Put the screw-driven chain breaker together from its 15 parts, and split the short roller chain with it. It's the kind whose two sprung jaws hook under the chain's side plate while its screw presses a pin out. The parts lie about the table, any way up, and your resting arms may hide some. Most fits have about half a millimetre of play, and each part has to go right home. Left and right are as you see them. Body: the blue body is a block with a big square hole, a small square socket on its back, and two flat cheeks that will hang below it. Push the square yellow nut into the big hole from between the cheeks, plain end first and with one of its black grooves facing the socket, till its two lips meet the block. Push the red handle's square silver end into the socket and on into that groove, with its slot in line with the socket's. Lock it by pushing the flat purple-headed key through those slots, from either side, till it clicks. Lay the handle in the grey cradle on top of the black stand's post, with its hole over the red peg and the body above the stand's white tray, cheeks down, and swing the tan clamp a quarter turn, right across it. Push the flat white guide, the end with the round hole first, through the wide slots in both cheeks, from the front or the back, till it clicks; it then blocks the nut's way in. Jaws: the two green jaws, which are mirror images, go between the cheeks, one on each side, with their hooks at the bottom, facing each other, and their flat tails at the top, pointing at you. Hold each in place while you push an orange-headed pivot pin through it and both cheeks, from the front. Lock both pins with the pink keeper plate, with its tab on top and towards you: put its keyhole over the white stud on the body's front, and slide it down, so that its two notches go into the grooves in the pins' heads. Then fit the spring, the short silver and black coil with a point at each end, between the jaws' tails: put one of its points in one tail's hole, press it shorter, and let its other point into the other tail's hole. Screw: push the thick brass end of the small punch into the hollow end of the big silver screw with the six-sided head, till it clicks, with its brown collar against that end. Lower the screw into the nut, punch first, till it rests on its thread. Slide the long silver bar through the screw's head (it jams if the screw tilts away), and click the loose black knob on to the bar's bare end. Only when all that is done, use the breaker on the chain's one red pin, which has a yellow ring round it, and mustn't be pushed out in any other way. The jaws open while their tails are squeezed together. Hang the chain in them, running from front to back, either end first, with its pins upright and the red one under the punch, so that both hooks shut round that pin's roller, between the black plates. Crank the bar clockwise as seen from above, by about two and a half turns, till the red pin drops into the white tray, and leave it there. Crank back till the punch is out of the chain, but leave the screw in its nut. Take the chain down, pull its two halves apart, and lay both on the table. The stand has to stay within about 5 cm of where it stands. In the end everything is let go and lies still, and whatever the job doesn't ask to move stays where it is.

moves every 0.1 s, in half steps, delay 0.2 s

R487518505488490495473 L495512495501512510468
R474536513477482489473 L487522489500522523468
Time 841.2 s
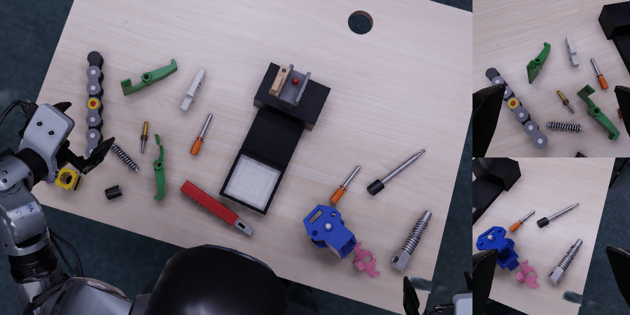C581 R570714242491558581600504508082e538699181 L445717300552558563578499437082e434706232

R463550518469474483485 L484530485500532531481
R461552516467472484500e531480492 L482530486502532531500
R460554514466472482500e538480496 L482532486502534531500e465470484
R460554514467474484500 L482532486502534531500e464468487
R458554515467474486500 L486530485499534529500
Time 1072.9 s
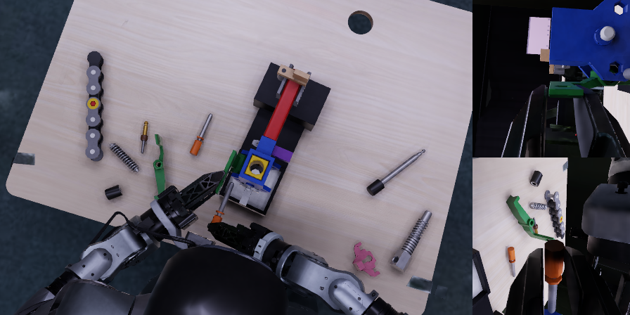C581 R489731261423551539454414521014e559695213 L495720280580497560504600499018e429701222

L494502508
L493502506
L493502506
L499502504
L504500501503496503490
L508500498503496505490
L510498498503498505490
L508500498
L506500500
hold
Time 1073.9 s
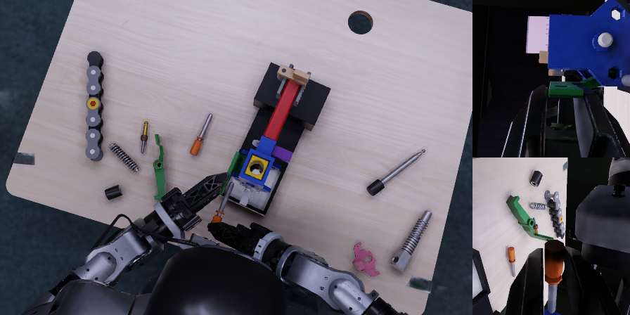C581 R489731261423551539454414521014e559695213 L496720279580499560502600500018e430701221

hold
hold
hold
hold
hold
R503500503502502500490
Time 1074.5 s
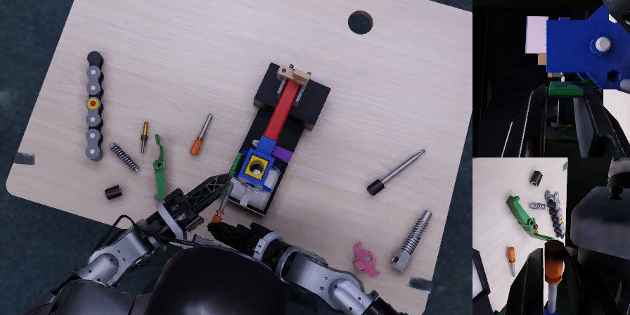C581 R489731261423551539454414521014e559695213 L497720279580499561501600500018e430702221

R507500504505504497490
R512500507507504496490
R508498506507502496490
R503496505
R501496504
hold
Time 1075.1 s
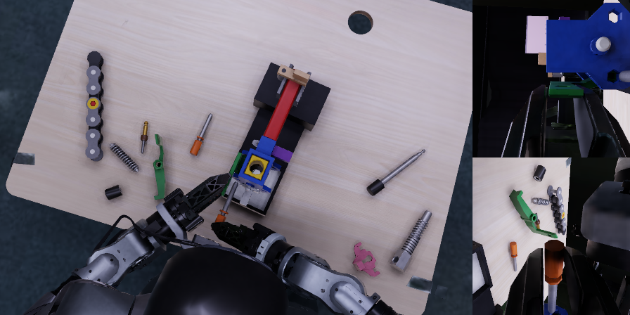C581 R491732261425551541452414520014e559695212 L497720279580499561501600500018e430702221

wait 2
R500496502
R499496502498500500490
R501498506
R502498508
R504500509
R505500511500502500490
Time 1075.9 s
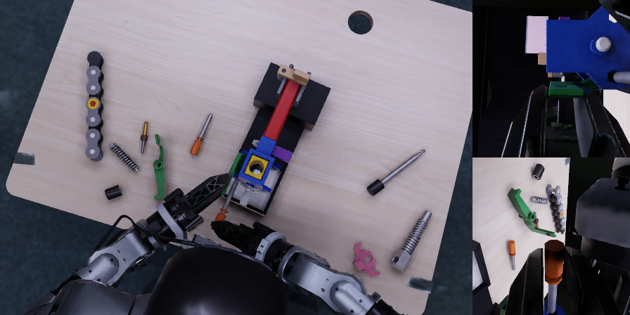C581 R491731262425551541452414519014e559695213 L497720279580499561501600500018e430702221

R505500513
R506500515
R506500517
R508500516
R505500511
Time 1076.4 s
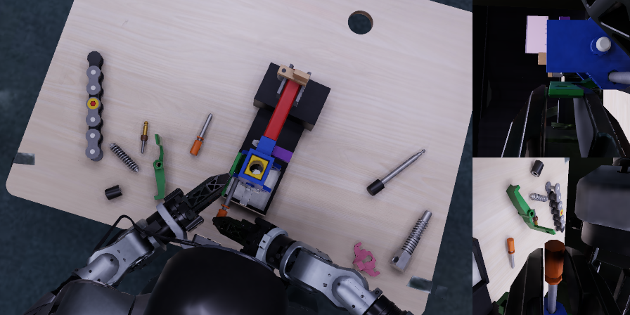C581 R491731264425551541452414519014e559695214 L497720279579499561501600500018e430702221

R504500507
R503502505
R503502505
R503502505
R503502505
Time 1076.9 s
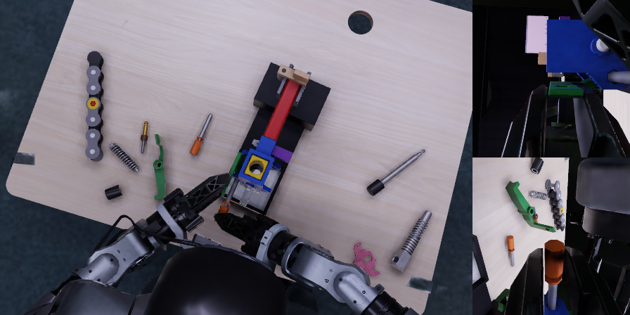C581 R492731265425551541453414520014e559695215 L497720279579499561501600500018e430702221

R503502505
R503500505
R503500505
R503500505
R503502505
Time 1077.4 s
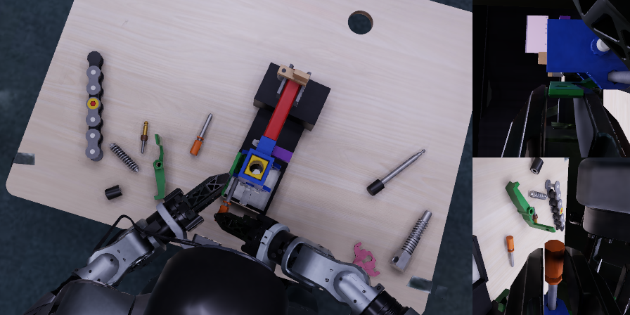C581 R492731265424551541453414519014e559694215 L497720279579499561501600500018e430702221

R503502503
R503500503
R503500503
R503500503
R503500503
R503502503
R503500503
R503500503
R503500503
R503500503
R503500503
R503500503
hold
hold
R500500500
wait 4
R501500504
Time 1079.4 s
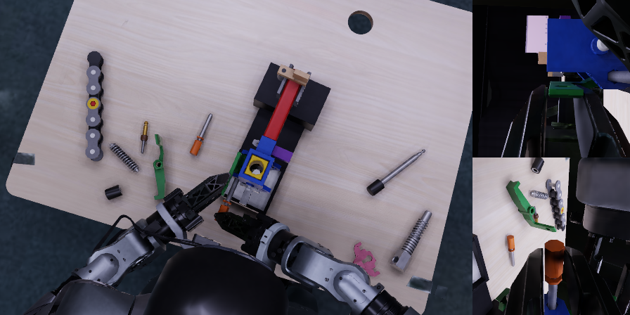C581 R492731265425551541452414520014e559695215 L497720279579499561501600500018e430702221

R502500508502502500490
R505500511504504499490
R506498515506504499490
R506498517504506499490
R509498518504506499490
R506498515
R505500511
R505498513
R505498511
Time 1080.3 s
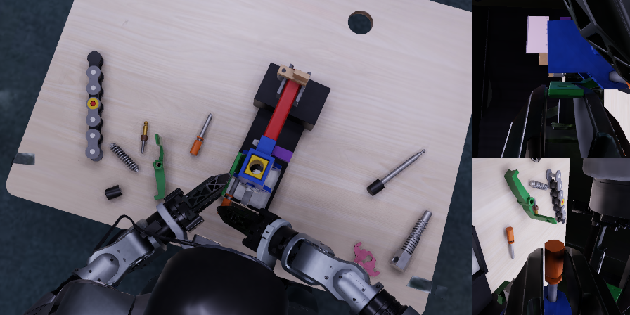C581 R493731268427551545452414520014e559695215 L497720279580499561501600500018e430702221

R505498511
R505498511
R505498513
R506498515
R506498515
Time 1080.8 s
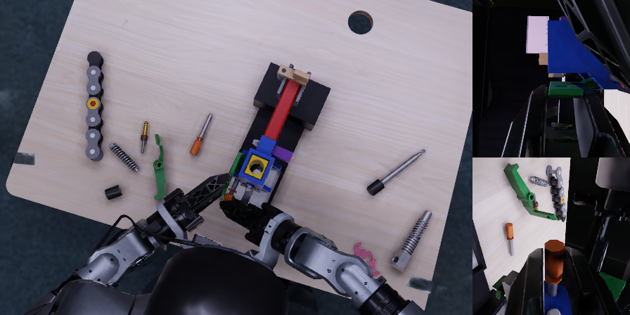C581 R494731270427551544452414519014e559694217 L497720279580499561501600500018e430702221

R506498517
R506498517
R507498519
R500500500500500500490
R500500500
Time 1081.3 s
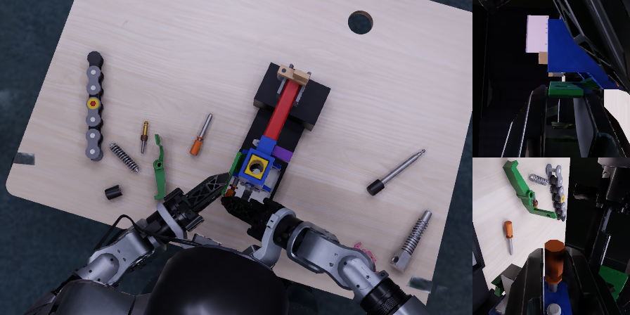C581 R495731271426551544452414519014e559694218 L497720280579499561501600500018e430702221

hold
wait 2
R503500503
R504498507501500498490
R507498511501502498490
R508498515503504497490
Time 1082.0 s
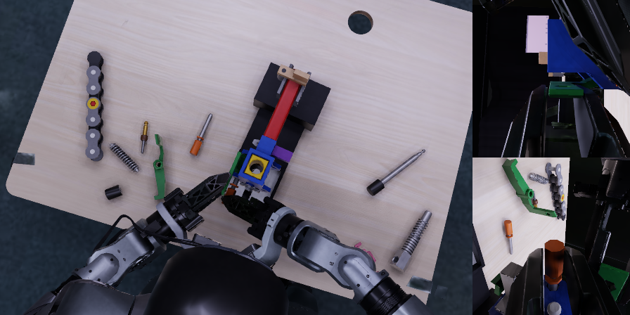C581 R495731272426551544452414519014e559694219 L497720279579499561501600500018e430702221

R511496518503504497490
R514496521503506497490
R514496523505506497490
R515496525505508497490
R515496527505508497490
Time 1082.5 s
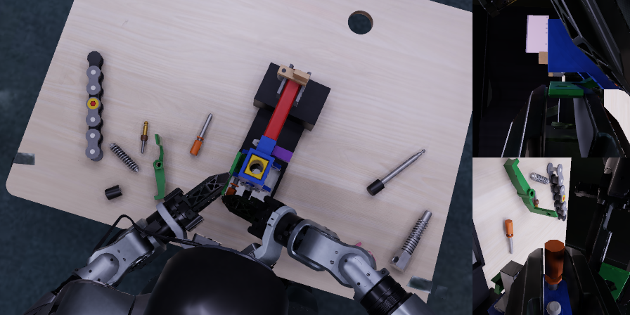C581 R495731272426552543451415519014e559694219 L497720280579499561501600500018e430702221

R518494529503508497490
R519494532503506497490
R519492534506508499490
R516492531501508498490
R516490531498510499490
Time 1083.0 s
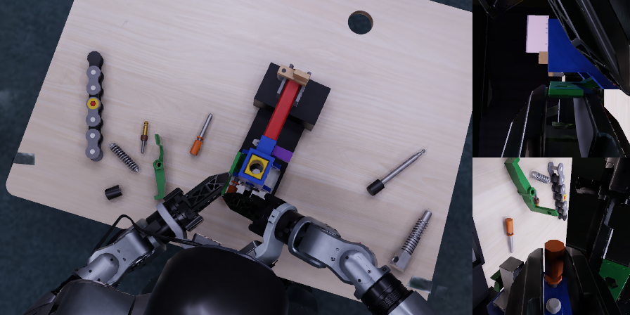C581 R495731273426552543451415519014e559693220 L497720280579499561501600500018e430702221

R514492530499512496490
R512496522505514497490
R512498522512512499490
R512498522519508501490
R514498521515502500490
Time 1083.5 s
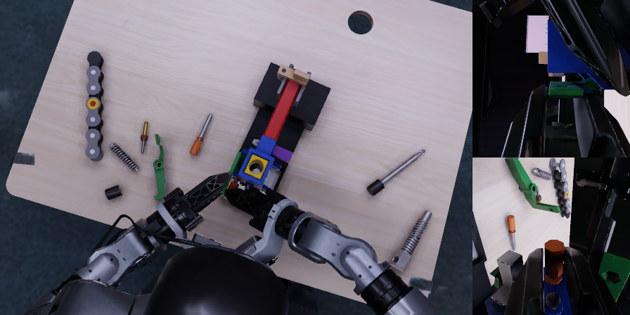C581 R496731274428554544451416522014e559693221 L497720280579499561501600501018e430702221

R515498519510498498490
R517496518501498496490
R517494518494500493490
R515494519497506495490
R512494522502512500490
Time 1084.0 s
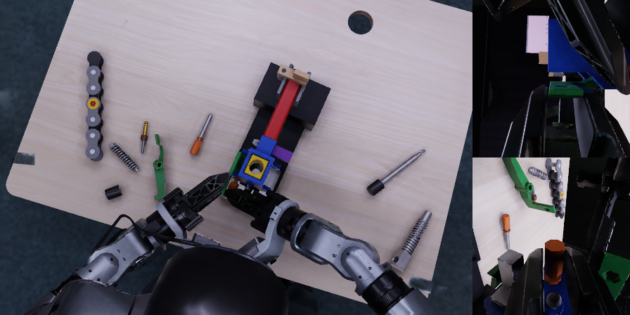C581 R496731274426551543451415517014e559693221 L497720280579499561501600501018e430702221

R517494525506514499490
R518494529508514498490
R520494530507514496490
R523494533509514496490
R526492537509514496490
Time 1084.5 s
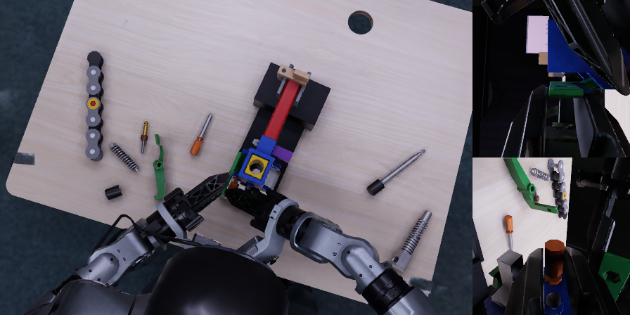C581 R496731274426552543451415519013e559693221 L497720280579499561501600501018e430702221

R526492537509514496490
R526492537509514496490
R526492537509514496490
R522492531507512496490
R519492528508510498490
R517494525506510499490
R516494523506508499490
R513494519504508499490
R510496516504506499490
R510496514504506499490
R507496511502504500490
R504498507
R503498505
R504498507
R504498507
R504498507
